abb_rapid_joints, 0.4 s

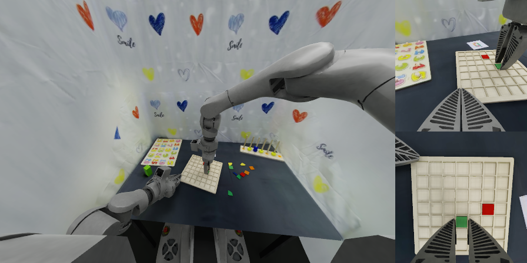R joints 37 -9 -127 -86 104 -59 8, 318 -28 25, 0 -1 -100, 94 -35 0, 26. L joints 110 24 -1 -148 -15 50 -7, 275 132 26, 74 -34 -58, -42 -91 -1, 0. Base. Camera -115 25 582, 84 1 -54, 0 -100 0
T_ROB_R: MoveAbsJ [37.4,-8.7,-127.3,-85.8,103.8,-58.7,7.8], vmax, fine, tool0;
T_ROB_R: g_MoveTo 26.1;
T_ROB_L: MoveAbsJ [110.0,24.1,-0.9,-147.9,-14.7,49.7,-7.2], vmax, fine, tool0;
T_ROB_L: g_MoveTo 0.0;
Set_base [0.0,0.0,0.0];

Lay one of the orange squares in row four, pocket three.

T_ROB_R: MoveAbsJ [38.3,-7.0,-128.4,-85.2,105.5,-58.0,8.1], vmax, fine, tool0;
T_ROB_R: g_MoveTo 25.7;
